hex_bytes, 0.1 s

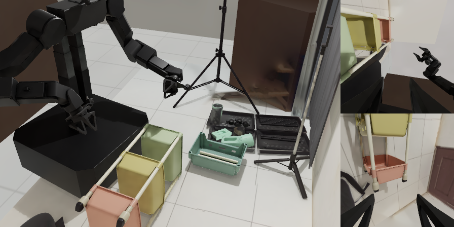R -338 843 1109, 49 84 -21, 78 -54 -32, 64. L -26 909 1512, -40 17 -90, -7 -98 -16, 40. Base. Camera 1403, 0 56 83, 100 0 0

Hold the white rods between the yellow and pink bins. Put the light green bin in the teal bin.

8077D28508008008005C87F77A78177F67F77FD99A800800800
